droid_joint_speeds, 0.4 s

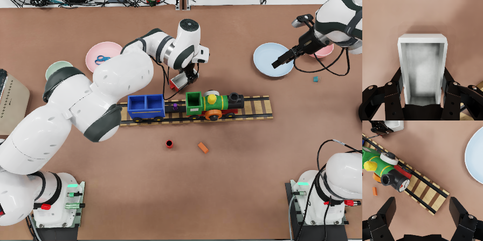R joints -11 -13 19 -140 39 124 -47, 444 -362 243, -1 45 -89, 52 -76 -39, 83. L joints -60 57 20 -72 -19 123 15, 520 -2 19, -1 3 -100, -80 -60 -1, 61. Camera -94 16 1035, 36 1 -93, -1 -100 -1

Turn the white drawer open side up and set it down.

[0.00, 0.00, 0.00, 0.00, 0.00, 0.00, 0.00, 0.05, 0.00, 0.00, 0.00, 0.00, 0.00, 0.00, 0.00, 0.76]
